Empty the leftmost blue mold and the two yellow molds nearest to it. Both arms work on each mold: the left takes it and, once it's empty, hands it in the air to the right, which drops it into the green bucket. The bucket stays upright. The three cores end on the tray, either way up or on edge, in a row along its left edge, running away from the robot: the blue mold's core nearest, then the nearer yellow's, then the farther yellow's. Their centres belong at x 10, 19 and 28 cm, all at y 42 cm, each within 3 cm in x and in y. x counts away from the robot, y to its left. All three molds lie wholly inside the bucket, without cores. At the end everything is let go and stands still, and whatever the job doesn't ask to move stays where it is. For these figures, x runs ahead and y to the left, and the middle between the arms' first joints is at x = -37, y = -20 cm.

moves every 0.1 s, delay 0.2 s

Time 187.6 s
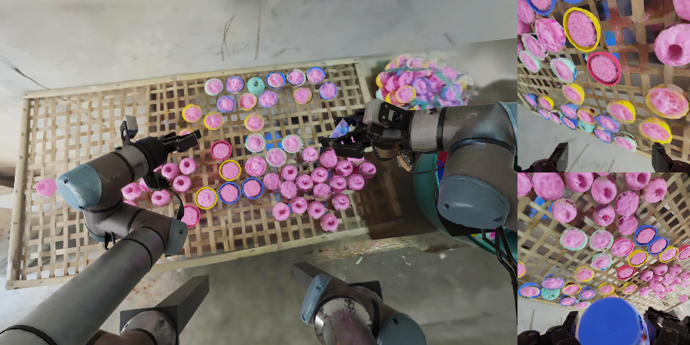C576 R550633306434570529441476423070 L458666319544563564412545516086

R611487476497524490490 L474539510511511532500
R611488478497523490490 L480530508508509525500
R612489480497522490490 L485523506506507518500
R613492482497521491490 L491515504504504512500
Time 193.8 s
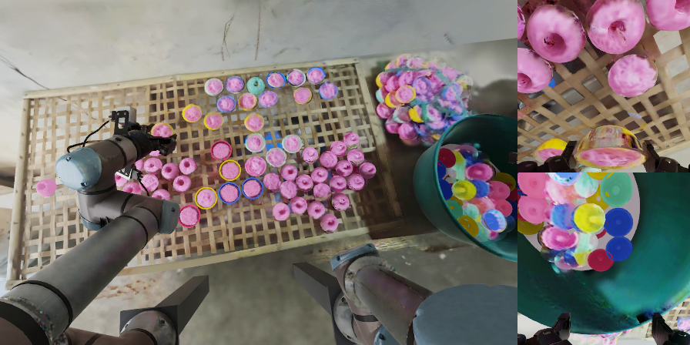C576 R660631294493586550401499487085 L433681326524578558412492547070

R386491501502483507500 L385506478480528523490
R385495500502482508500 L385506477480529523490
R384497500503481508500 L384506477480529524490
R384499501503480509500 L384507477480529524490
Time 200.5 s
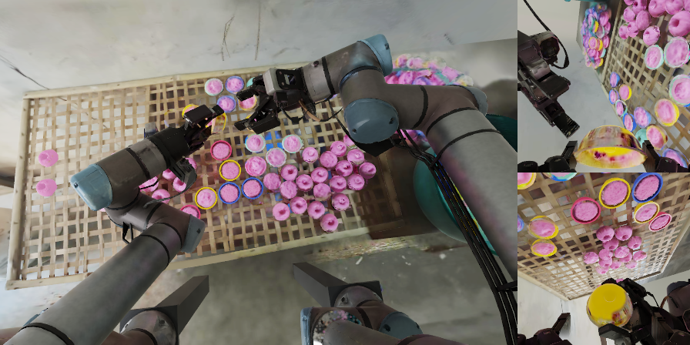C576 R492633318414550490497475403085 L484641319566537565471593476069

L503498500
L502498500
L501498501
hold
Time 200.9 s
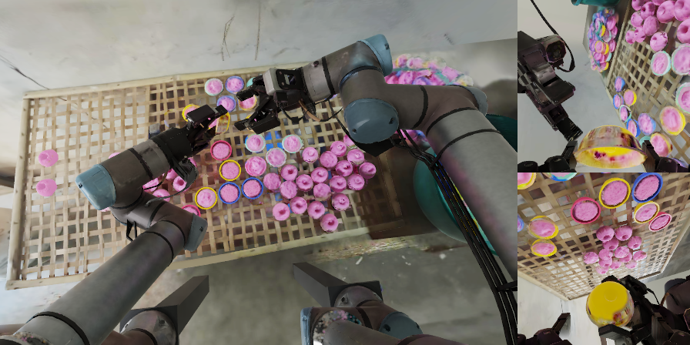C576 R492633318414550490497475403085 L486641319568535564474594476069

hold
hold
hold
hold
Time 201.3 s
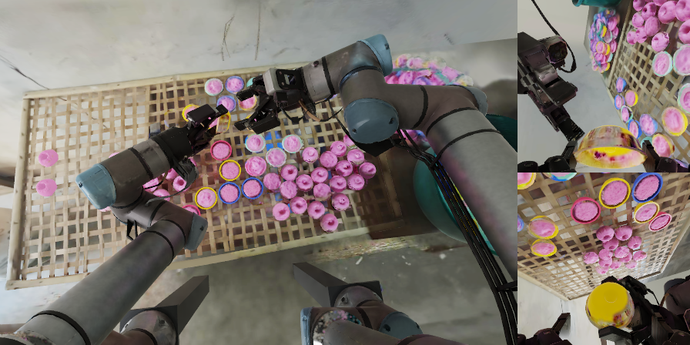C576 R492633318414550490497475403085 L486641319568535564475594476069

R494504499
R488508498
R477516496
R467523493
R463526492
R461527492
R467523493
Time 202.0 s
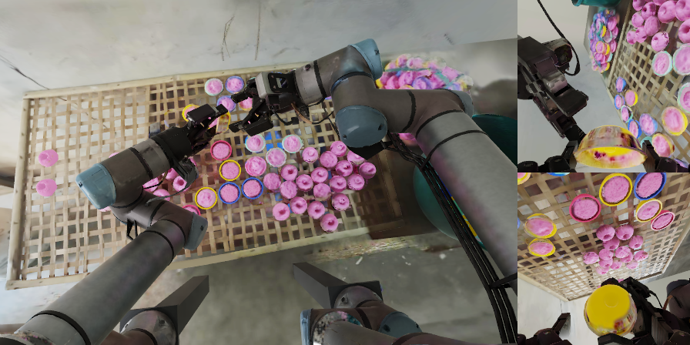C576 R487636317414550490497475403085 L486641319568535564474594476069

R474518495
R483512496500500500460
R489508497500500500460
R494505498500500500460
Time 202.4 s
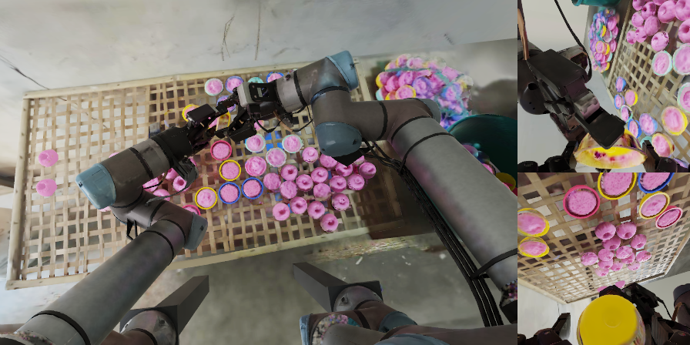C576 R479642316414550490497475403085 L486641319568535564474594476069

R497503499
R498502499500500500460
R499502499499500500460
R499502499499500500460
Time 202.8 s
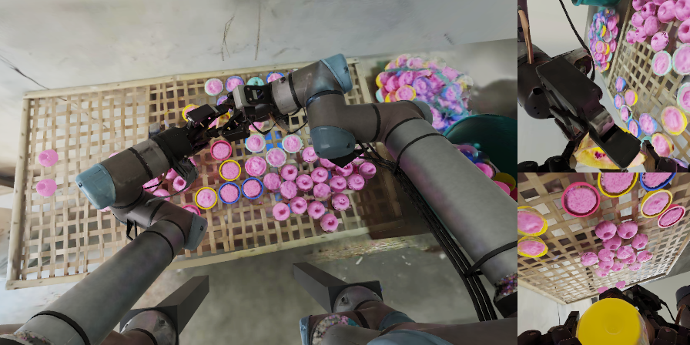C576 R477643315414550490497475403069 L486641319568535564474594476069

R499502499499500500460
R499502498
R499501498
R499501499 L501499500500500500517
R499501499 L501499499500500500517
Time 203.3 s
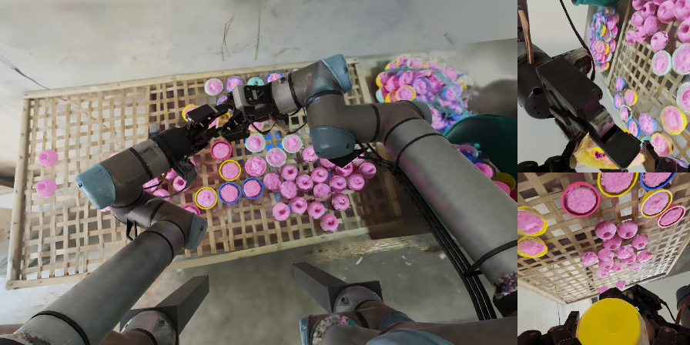C576 R477643316414550490497475403069 L486641319568535564474594476069

R503503502 L497497496500500500517
R506505505 L493496492500500500517
R518508512500501499490 L484492485500500500517
R529510519 L474490478499499501500
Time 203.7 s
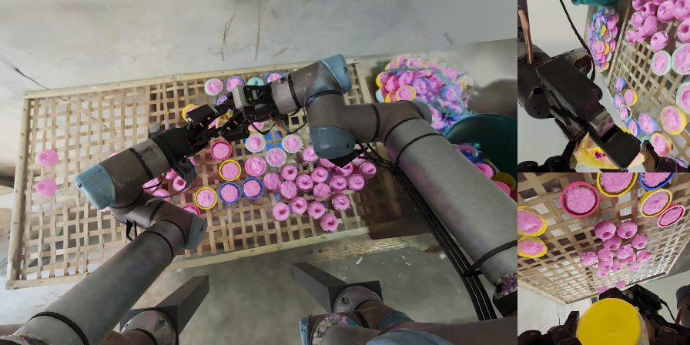C576 R477643315414550490497474403069 L486641319568535564474594476076

R550506513499507497490 L470498483498497508500
R568501505499512494490 L468507491497494515500
R586493492498518492490 L469522506495490524500
R599486482497523490490 L471534518493488531500
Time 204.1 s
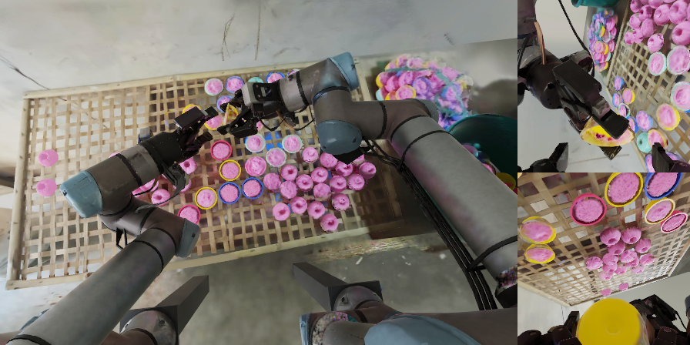C576 R483645319414551491495474404069 L481639315567537565473593475086

R607482475497526489490 L473542527491486536500
R611480471496528488490 L474546532491485539500
R613480469496528488490 L475547534491484541500
R614480468496529487490 L475548535491484542500
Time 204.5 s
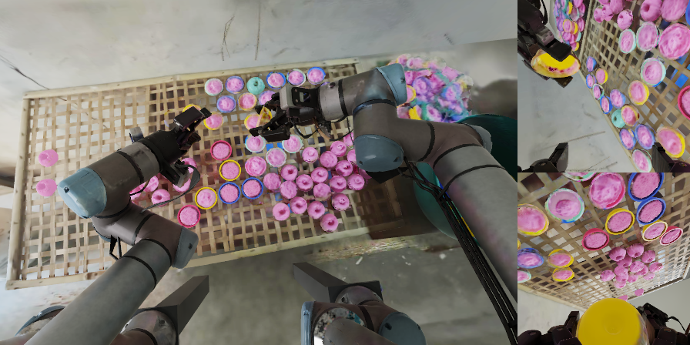C576 R506642316418557505476474407069 L473646318549554568455583467086

R614480467496529487490 L475548536491484542500
R614479467496529487490 L475549536490484542500
R615480467496529487490 L475548536490484542500
R615480467496528488490 L476548536490484542500
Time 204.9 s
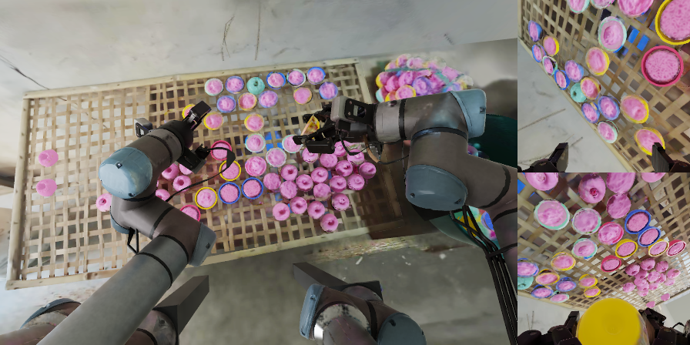C576 R534636309428566521452475416069 L467658327518571568436561453086

R615481468496528488490 L476547536490484542500
R616483469496527488490 L477546535491485541500
R616485471497526489490 L480541532492486537500
R617487473497525489490 L482536529493488533500
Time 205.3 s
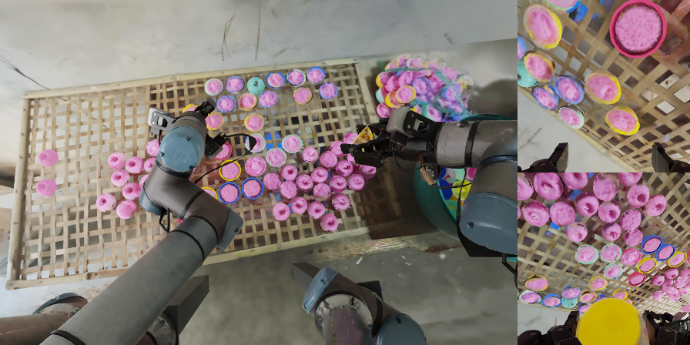C576 R562631301442573535431478431069 L461670336483577562427532440086

R618490476497524489490 L487528522494491526500
R618492478497524489490 L491521517496493519500
R619495480497523490490 L495514511497496512500
R620498482497522490490 L498508507498498507500
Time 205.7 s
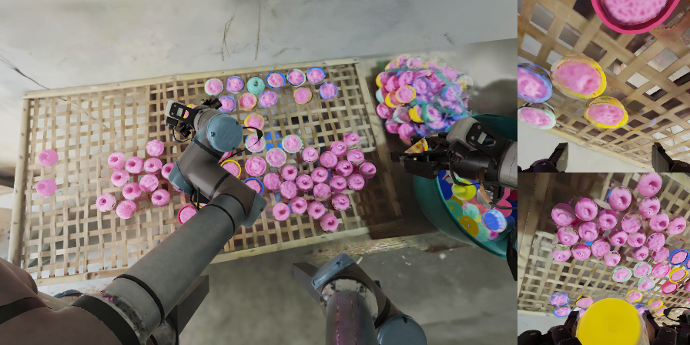C576 R590628295457579544416484448069 L456679343455572554428507431086

R622501485497521491490 L499505504499499504500
R622504487497520491490 L500503502
R623506488497519491490 L501502501
R623507489497519492490
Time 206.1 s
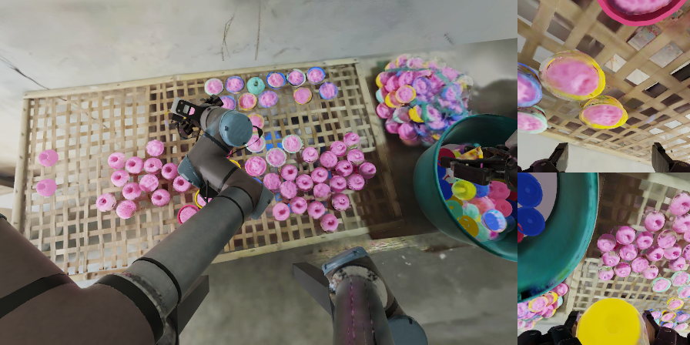C576 R618627291472583548407490465069 L454681345449569551430501429086

R616507490498518492490
R609507490498517493490
R587506492499513494490
R568504494499510495490
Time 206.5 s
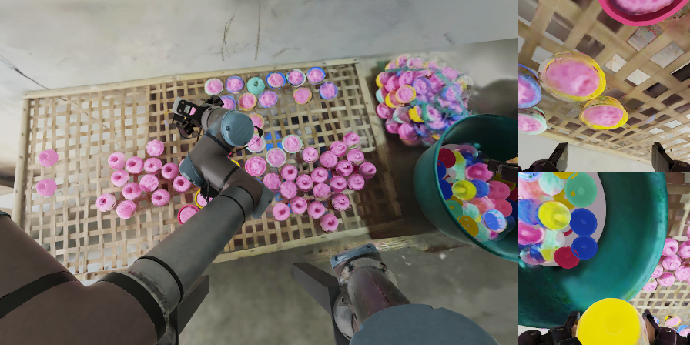C576 R647629288486586550402496480069 L455682345448568551430500429086

R544503496499506497490
R527502497499504498490
R514501498
R507500499
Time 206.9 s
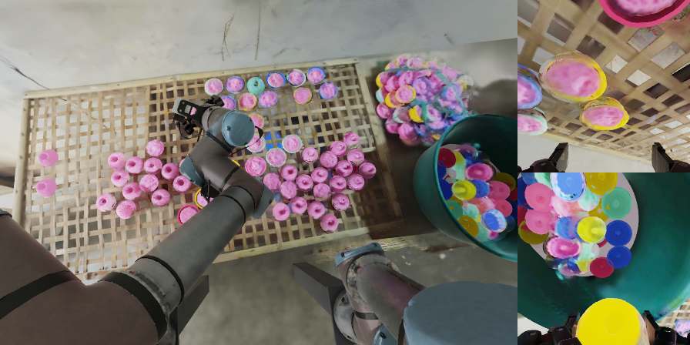C576 R665630287494586550401500489068 L455682345448568551430500429086

R504500499
R502500500
hold
hold
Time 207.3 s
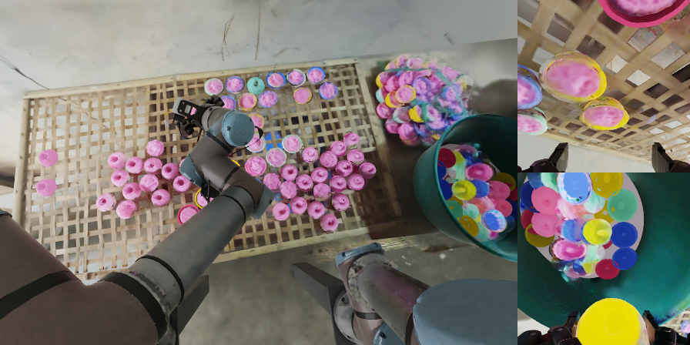C576 R667630286495587549400500490068 L455682345448568551430500429086

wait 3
R501507501 L498506502
R502514501 L496512505
R504529503 L492525510
R506541504 L488537514
R508550505 L487542517
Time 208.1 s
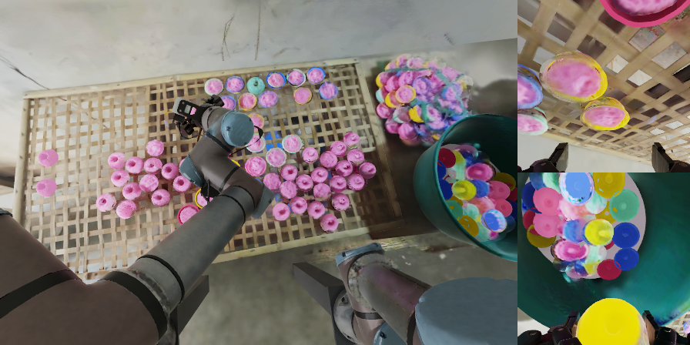C576 R668631287496587549400500491068 L455683345448568551430500429086

R509555506 L487543518
R508551505 L489537515
R506545505 L491529512
R504532503501500501517 L494520508500500500460
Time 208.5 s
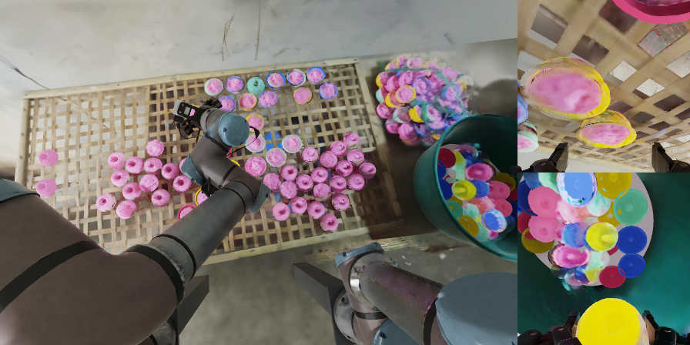C576 R670642288496587549400500491068 L452691349448568551430500429086

R502521502501500501517 L496513505500500500460
R500512501501500501517 L498507503500500500460
R500507501500500500517 L499504502
R500504500500500500516 L500503501500500500460
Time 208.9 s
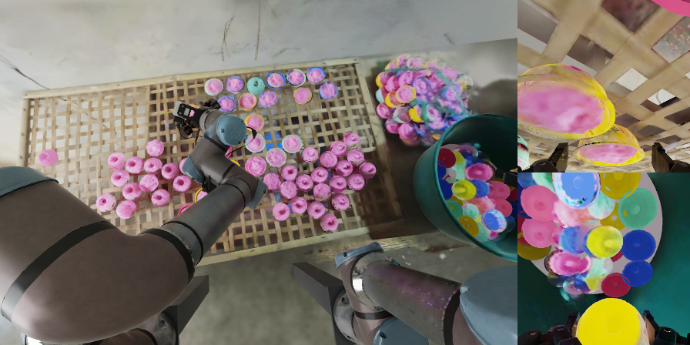C576 R672650289495587550400500491069 L450697351448568551430500429081

R500502500 L500502500500499500460
L500502500500499500460
L499502500500500500460
L499502499
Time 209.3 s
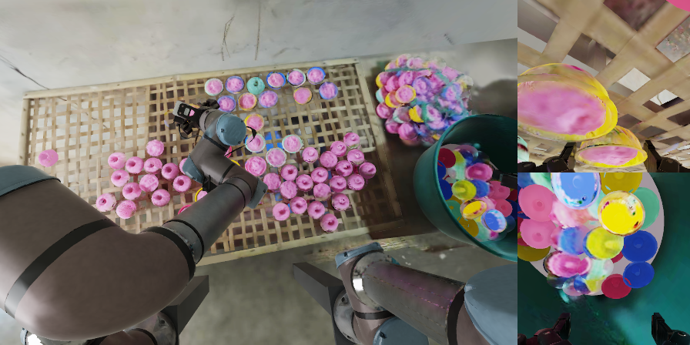C576 R672652289495586550400500491085 L450697352448568552430501429072

L500502499
L499502499
L499502499
L499502499
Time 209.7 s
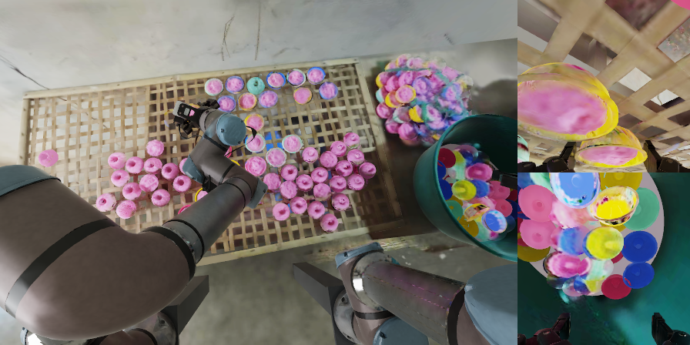C576 R672652289495587550400500491085 L450697352448568552430501429072

L499502499
R495494501 L499495499
R491490502 L498488498
R477478505 L496469497
R465466508 L494451497499500501490
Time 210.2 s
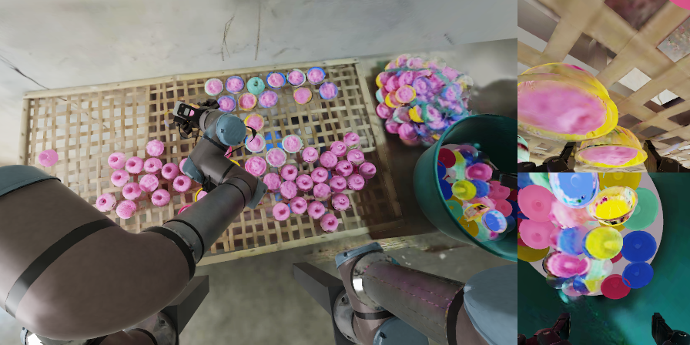C576 R671652289495587550400500491085 L450697352448568552430501429072

R449453511 L482445495496506502490
R437444514 L471444493492511503490
R426443514500497501500 L449459490486522505490
R418445513501495502500 L431473487480531507490
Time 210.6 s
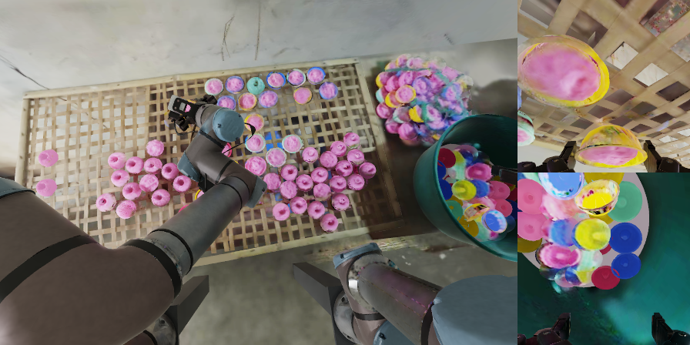C576 R664644291495587550400500491085 L448688351449569552429499430072

R409455511501491504500 L415487485475539508490
R403463508502488505500 L405496483472545510490
R396474506502485507500 L399502482471548510490
R391483504502482508500 L395505481470550510490
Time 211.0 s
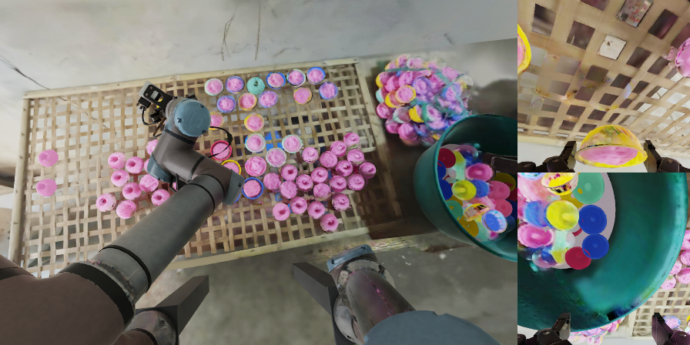C576 R645631294492586550401499487085 L433680348457574551415486449072

R387491503502479509500 L394506481469551510490
R385496502503478510500 L393507481469551510490
R385499504503476511500 L392506481469552510490
R385501505503475511500 L392506481469551510490
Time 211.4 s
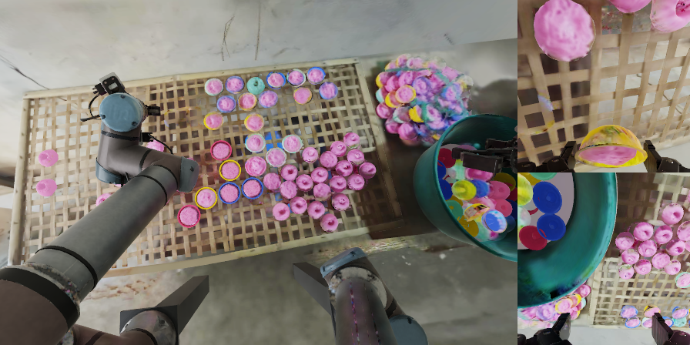C576 R619626296480584550404493473085 L408682344470584545405470492072

R385502508503474512500 L391507480469551510490
R385503510503473512500 L391509479468551510490
R385505513504472512500 L391509479468551510490
R385506515504471513500 L391509479468551510490
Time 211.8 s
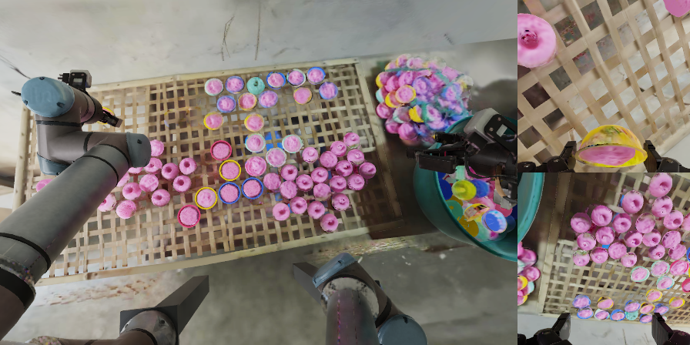C576 R591625298463581546413486453085 L382683340479592533415466540072

R385508517504470513500 L391508479468551510490
R385509519504469514500 L390508479467551510490
R386510520504468514500 L396509480468548512490
R386509522504468514500 L400510481469544514490
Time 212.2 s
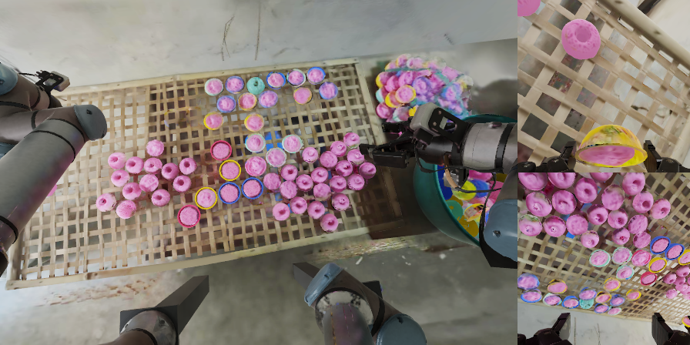C576 R564627302444574537428479434085 L356685336480597516444475579072

R386509522504468514500 L416513484474534520490
R386509522504468514500 L431516487478525525490
R386510522504468514500 L449516491484515531490
R386510522504468514500 L462516494488509535490
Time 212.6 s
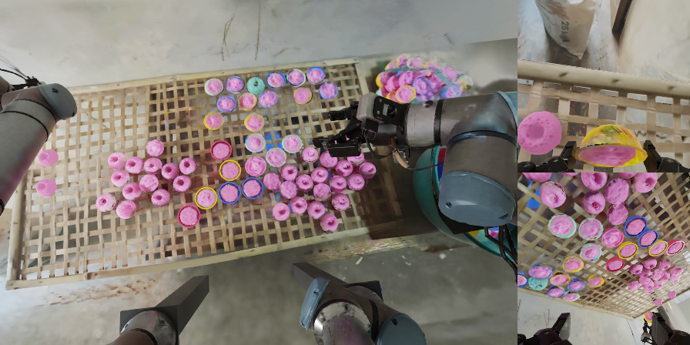C576 R537628307428566522451475416085 L332688332471596500479493598072

R393510521504470513500 L476512497491505537490
R400509519503472512500 L483508498493502537490
R420508515503477510500 L489502499495501536490
R438507512502482508500 L493499499496500535490
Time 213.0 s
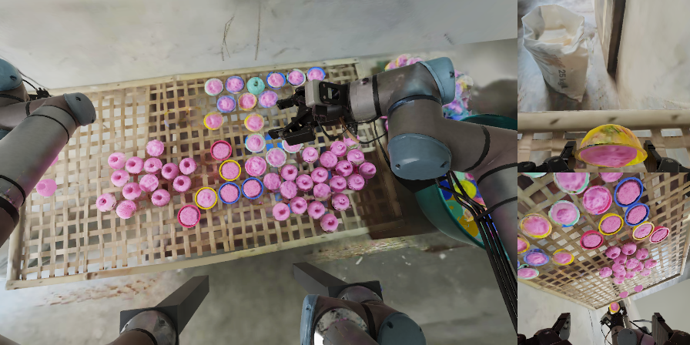C576 R510630313418557504478474406085 L322692330446584494490500599072

R460505508501489505500 L495495499496501534490
R476504505501493503500 L497493500497501534490
R487503503500497502500 L498488500497501532490
R494502501 L499483500497500530490
